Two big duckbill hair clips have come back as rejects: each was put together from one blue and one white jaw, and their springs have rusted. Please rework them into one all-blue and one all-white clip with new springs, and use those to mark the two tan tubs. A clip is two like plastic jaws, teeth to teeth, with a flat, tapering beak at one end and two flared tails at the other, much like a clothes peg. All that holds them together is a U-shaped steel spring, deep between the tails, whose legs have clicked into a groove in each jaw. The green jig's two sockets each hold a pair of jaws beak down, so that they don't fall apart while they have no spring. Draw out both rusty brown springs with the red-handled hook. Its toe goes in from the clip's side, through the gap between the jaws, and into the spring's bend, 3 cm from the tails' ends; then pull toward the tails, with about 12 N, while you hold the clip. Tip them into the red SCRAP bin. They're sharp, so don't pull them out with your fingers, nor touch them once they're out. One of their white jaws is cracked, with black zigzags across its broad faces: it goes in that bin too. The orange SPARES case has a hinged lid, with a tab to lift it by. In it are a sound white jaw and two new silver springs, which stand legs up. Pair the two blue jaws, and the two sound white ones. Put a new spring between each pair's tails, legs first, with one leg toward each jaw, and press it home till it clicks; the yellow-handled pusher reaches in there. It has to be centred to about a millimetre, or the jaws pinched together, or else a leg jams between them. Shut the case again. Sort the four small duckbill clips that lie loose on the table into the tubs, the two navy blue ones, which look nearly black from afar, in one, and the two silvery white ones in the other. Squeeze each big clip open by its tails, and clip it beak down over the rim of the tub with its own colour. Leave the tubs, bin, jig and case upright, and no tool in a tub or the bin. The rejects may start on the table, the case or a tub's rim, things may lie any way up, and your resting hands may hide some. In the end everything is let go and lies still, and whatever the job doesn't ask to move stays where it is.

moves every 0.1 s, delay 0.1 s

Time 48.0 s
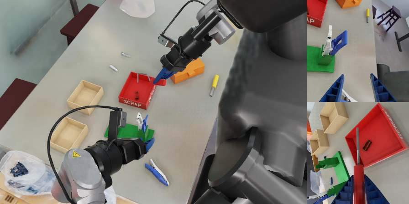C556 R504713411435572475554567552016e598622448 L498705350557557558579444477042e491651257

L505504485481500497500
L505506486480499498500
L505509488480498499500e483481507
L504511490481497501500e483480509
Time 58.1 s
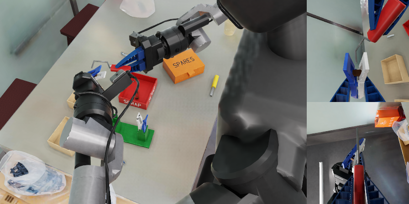C556 R475670390417497444505599487016e585635446 L456670385482533593547586479019e480632256

L495501507505504515490
L496503504503502509490
L495502504503502508490
L496500506504503511490
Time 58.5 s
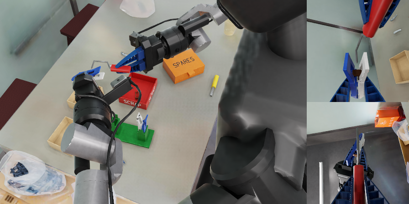C556 R475670390417497444505599487016e585635446 L454670387482525595531593481019e482638258

L495502504503502511490
L497500503502501506490
L497501503502501506490
L497500504503503510490
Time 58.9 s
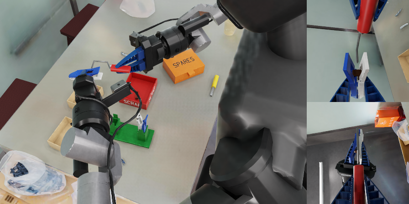C556 R475670390417497444505599487016e585635446 L452671389482518597517597485019e484643259

L496502504504503511490
L496501503503501508490
L499501502
hold
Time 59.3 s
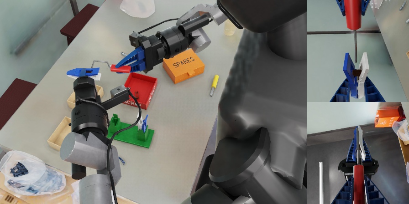C556 R475670390417497444505599487016e585635446 L451671390482513598506599488019e486646261

hold
hold
R499500498
R499500495
R499499494
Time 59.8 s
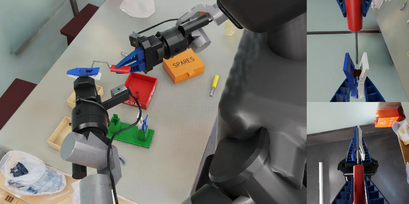C556 R475670389417497444505599488016e585636445 L451671390482513598505599488019e486646261

R500499494
R500500494500501500490
R500500494
R500499494
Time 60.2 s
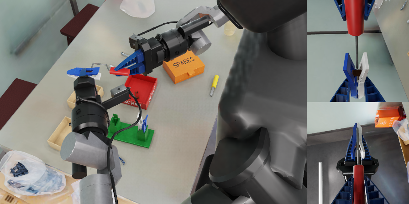C556 R474670387417498444505599488016e585637445 L451671390482513598505599488019e486646261

R499499496
R499499496
R499499495
R500499494
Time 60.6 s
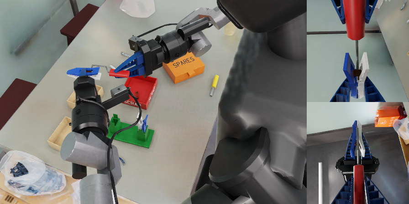C556 R474669384417498444505599488016e586638444 L451671390482513598505599488019e486646261

R500499494
R500499494
R499499494
R499500494
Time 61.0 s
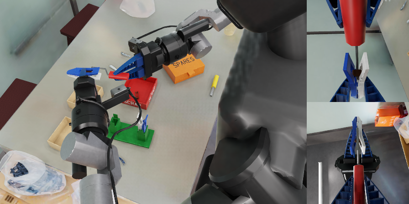C556 R474669382417498444505599488016e586639444 L451671390482513598505599488019e486646261

R500500496
hold
hold
hold
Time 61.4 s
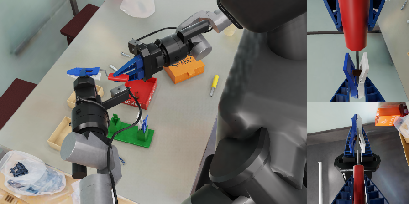C556 R474669381417497444505599488016e586640443 L451671390482513598505599488019e486646261

hold
R503499499
R507499499
R510500499
R511500499 L498501498
R512500498 L495501497
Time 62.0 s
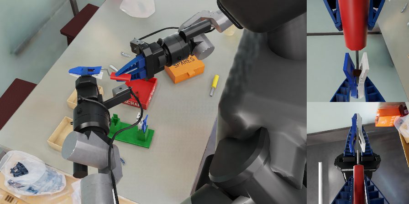C556 R476669381417497445505599488016e588639443 L453671391484512598506599489019e486646261

R513501496 L492502497
R519501495 L489503496
R521500496 L492501497
R518499500
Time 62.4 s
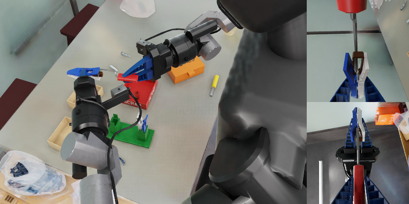C556 R482668380417497444505599488016e592638443 L451671390482513598505599488019e486646261

R510500500
R508500500
R508499500
R509499500
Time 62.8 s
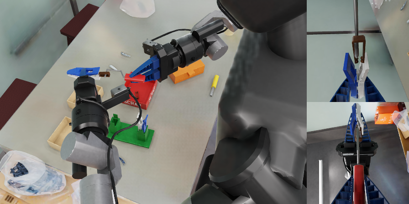C556 R487668380417497444505599487016e596636444 L451671390482513598505599488019e486646261

R507499500
R506500500
R506500500
R507499500
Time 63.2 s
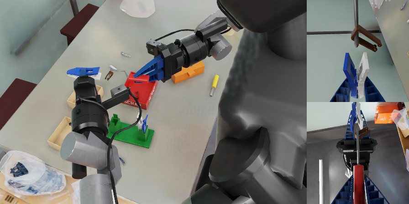C556 R489668379417498444505599487016e598635444 L451671390482513598505599488019e486646261

R506499500
R503500501
hold
hold
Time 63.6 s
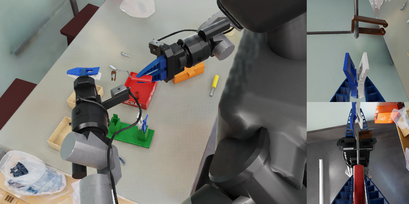C556 R491668379417497444505599487016e599634444 L451671390482513598505599488019e486646261

hold
hold
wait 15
R505509509500499496490
R509519519500498492490
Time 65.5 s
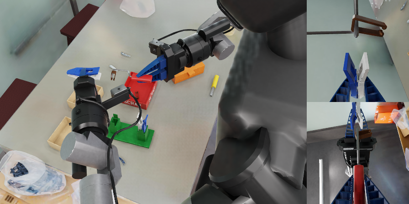C556 R492669381417499444508599487016e598632445 L451671390482513598505599488019e486645261

R510525524501498491490 L502504498499501492490
R510524524501498491490 L505508497498501484490
R511524524501498491490 L507511496497501483490
R511524524501497491490 L509513495497502483490
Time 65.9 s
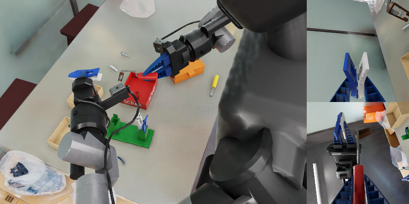C556 R496679390420510441521597487016e597626447 L452674389485518597524596486019e483641260

R510524524500497491490 L509515494497502483490
R509523525500498492490 L509516494497501483490
R510523525501498492490 L510516494497501483490
R510524524501498491490 L510516494497501483490
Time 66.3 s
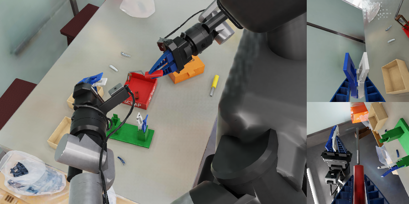C556 R501689400424520438534593488016e594624449 L457679387493524597548586482019e480635261

R510524524501498491490 L509516493497501483490
R510523524500497492490 L509517493497501483490
R509523524500497492490 L509517493497501483490e491483510
R509524524500498492490 L510517493497502483490e491485512
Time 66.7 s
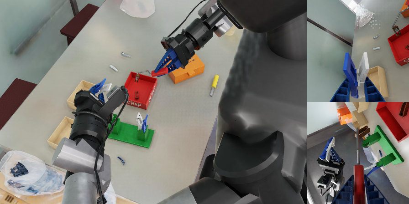C556 R505697409429528435545588489016e591624449 L460685384500528596567572479019e477630262

R507525517504499493490 L509517493496502483490
R505528511507499495490 L510517494497501483490
R502527502511499498490 L510515495497501484490
R500526497514500499490 L508514494497501485490
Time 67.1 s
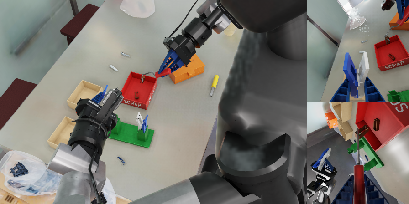C556 R508710416433541438553585499016e588625449 L465692381510531595584548476019e474626268

R500516493509500499490 L505509496498501490490
R500510494512500500490 L505509497498501489490
R500509494517500500490 L506509497498501484490
R501506491518500500490 L506510496498502483490
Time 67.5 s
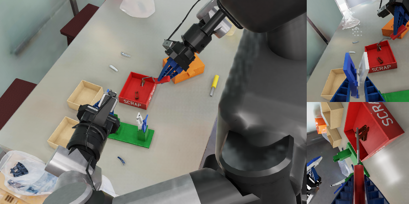C556 R508716414434552446554583514016e590624449 L466695380516530594591532474019e473625271

R501505492517500500490 L505510496497502484490
R501501493509500499490 L504508497498501491490e503510502
R500501494509500499490 L503506498499501492490e504513499
R499504496512500500490 L503505498499500489490
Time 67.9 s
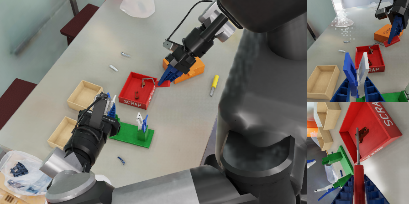C556 R508718412434563458554578532016e593621449 L468697379524529593595512472019e473627275

R500503493511500500490 L503506498498501490490
R501504493510500500490 L503505498499501494490
R501503493511500500490 L501502499e503507497
R501504493511500500490 L502502499e503506494
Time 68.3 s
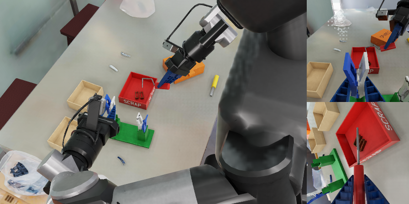C556 R508720411434569470554571546016e596623448 L469699379528528592596501471019e474630277

R500501493506500500490 L500501499
R500500496
hold
hold
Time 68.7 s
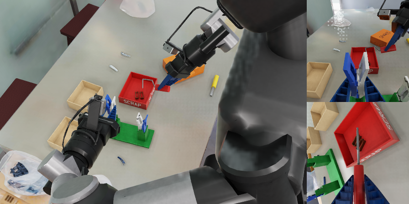C556 R508720410435572476555567551016e598625447 L469699378528527592596500471019e474631276

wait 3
R502488499502500500490
R503476499503500500490
R509483499507498501490
R515497500512497500490
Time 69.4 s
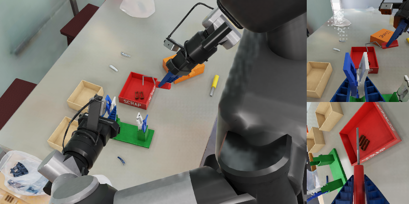C556 R509715410434572479554565554016e600622448 L469699378528527592596500471019e474631276

R522507498515496499490
R522508496517495499490
R523510496517496499490
R523510495516496499490
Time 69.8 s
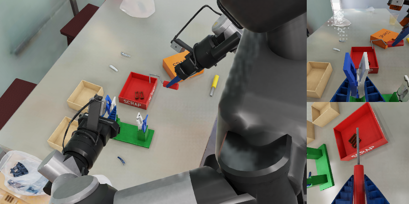C556 R517717410435576495549547574016e605624445 L469699378528527592596500471019e474631276

R524511495516496499490
R523511495516496499490
R524512495516496499490
R523511495516496499490 Le502503496
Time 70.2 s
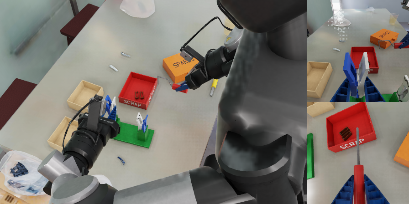C556 R525721410435576509545528585016e610630441 L469699378528527592596500471019e474631276

R524513495516497499490 Le502503496
R525515496516497499490
R521519496511497498490e507517485 L499512501
R514519497507498498490e501513490 L500522501
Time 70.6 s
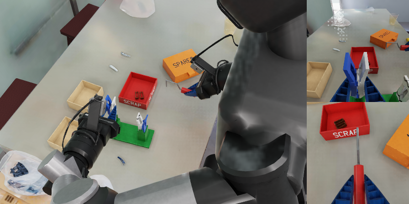C556 R534727409435572524539505592016e616639433 L468701378527527592596501471019e475633276

R507515499505499500490 L503523501
R503509499 L502513500
R503509500 L501511500
R501509500 L501512500
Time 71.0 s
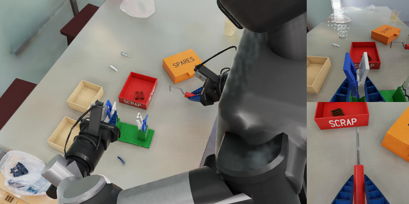C556 R536731409434571526538501592016e616643430 L468707379527527592596501472019e477639279

R501509499 L503512500
R499506499 L503510500
R500505499 L502508500
R500505500 L502507500
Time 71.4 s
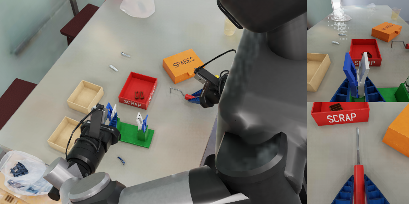C556 R536734409435571526538501592016e616644429 L469711379527527592596500472019e479642282

R500505500 L502507500499500500490
R499505500 L502508500
R499505499 L502508501
R500503499501500500516 L501504501
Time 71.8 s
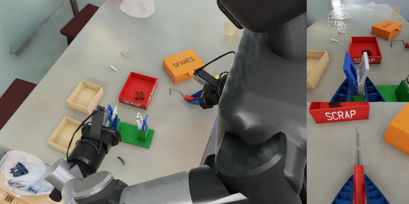C556 R536735409434571526538501592016e616645429 L469713379527528592596500472019e480643283

R501502499500500499516 L501502501
R501501500500500499513
hold
hold
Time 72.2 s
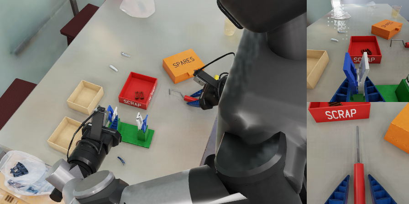C556 R536736409435571527538500592031e616645429 L469714379527528592596500472019e480644283

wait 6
R509490496 L501501501500500501515
R519481492 L501501501500500501515
R517482491 L497492489500500500512
R509485493499500498500 L493483478
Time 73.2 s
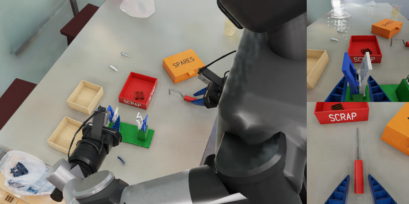C556 R540731407435571527538500592031e617642429 L469713378527528592596501472031e480643282

R493483494498499496514 L493486476498497500500
R483482494497499494514 L499492480496495499500
R472477495498500495507 L504500483492490498496
R470477495498500495500 L506506484490486498500
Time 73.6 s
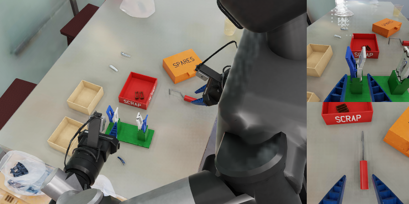C556 R537724404442578525538498593044e614642433 L467710368519535592598498481031e478636268

R468476493497499496500 L513510480490485496500
R468476494497499495500 L514514476489485496500
R468476494497499495500 L514515474489485496500
R466475495497499496500 L514514475490485496500
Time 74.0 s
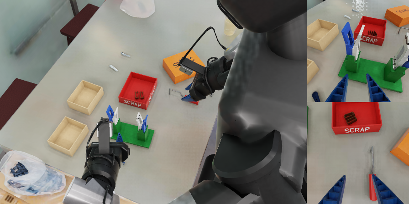C556 R527716402451585520536499593044e602646435 L471716359500550587600493504029e483634254

R467475495497499495500 L513514477489485496500
R467475494498499495500 L512512479489484497500
R466475493498499495500 L509508484490484497500
R467477493497500495500e446500502 L508507487490484496500
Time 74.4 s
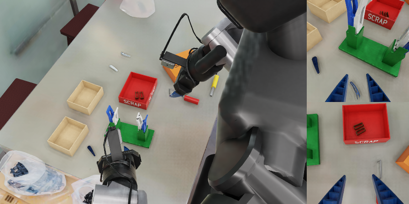C556 R516707399461591516534498594044e584650436 L476722350484564575596492527029e495643243

R467477492497500494500e443492502 L506505491490485497500
R467478492498499493500 L506504493490485498500
R467479489497499492500 L505503494490485497500
R469481486496499491500e447482493 L506503494490485497500
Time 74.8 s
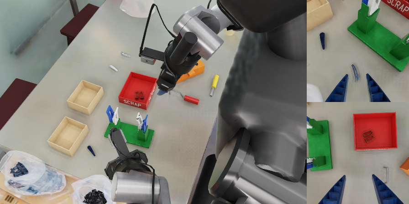C556 R506700395473596511533498594044e562647435 L477725345472577558587495550029e505653243

R470483482496499490500e446476492 L504503495490485498500
R470485482496499489500 L506503496490486497500
R475492476495499486500 L503500499495492498500
R479496473495499485500e456480477 L501497503e505506505
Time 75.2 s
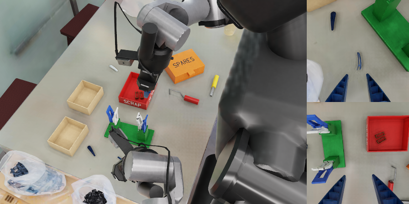C556 R496695387491600504531499595044e543641429 L479727343465584541576499565029e509660249

R484500472495499486500e462477479 Le504503501
R486501478497499489500
R490503481497499491500
R495502489498500495500
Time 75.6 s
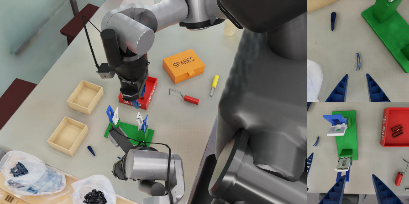C556 R491696378508600498529499596044e532636421 L479727343465584541576499566029e510661250

R497502491499501496500e488483496
R497502490498500495500e486480495
R493501495500500496500
R495501493499500496500
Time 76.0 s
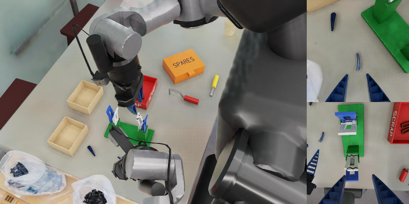C556 R489696373515599496529500596044e526631418 L479727343465584541576499565029e510661250

R498501492499500496500
R498501494499500497500e491484496
R498501494499500497500e491481497
R495501499501500498500
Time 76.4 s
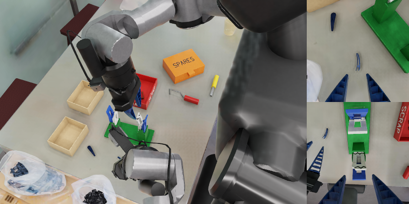C556 R489697370520598493528501596044e524628415 L479727343465584541576499565029e510661250

R496501497
R499501496
Re498494499
Re498494500
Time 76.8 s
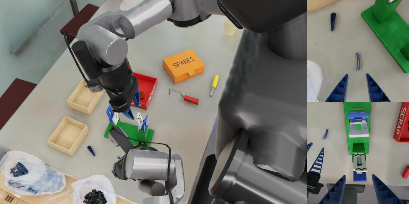C556 R488697369522597493528500596044e522626413 L479727343465584541576499565029e510661250

R498499502
hold
hold
hold
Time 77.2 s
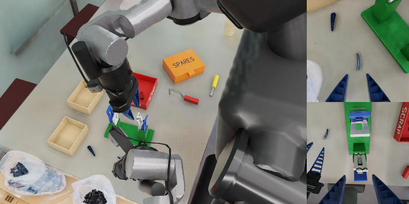C556 R488697370522597494528500596044e522625414 L479727343465584541576499565029e510661251

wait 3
R502505500 L496510506
R503509500 L492519511500501501500
R504510501 L493520510
R504508500e501496504 L495516508
R503507500e500494504 L496512507
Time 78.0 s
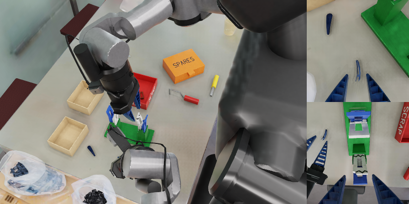C556 R489700369522597493528501596044e522625414 L476733347464584542576500565029e509663254

R502504502 L497509505
R502505501500500501500 L499505503499500500471
R502507500 L500502501499500500471
R503508500 L501500500500501500484
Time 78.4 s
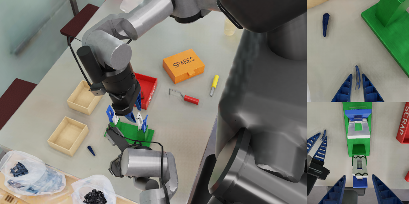C556 R489702370521598493528501596044e522624415 L475736348464584541576500565012e509664256

R503507499 L501501499500501499492
R503507499 L501501500500500499492
R502507499e499498499 L500501500500500500492
R502506499e499497499
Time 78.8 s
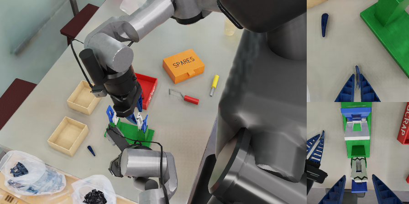C556 R490705369521598493528501596044e523625415 L475735348465584542577500564008e509664256

R501502501501500500460
R500500501501500500460
R500500500500500500471
R500500500500500500474
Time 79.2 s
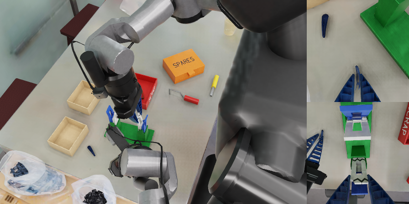C556 R490705370521598494528500596028e522624415 L475736348465584542577500564008e509664256

R500500499500500500474
R500500499500500500474
R500501500
R500500500
R500500499
R500500499
R499492500 L501492500
R498484500 L501483500
R492470502 L496476504
R487461503 L489474505
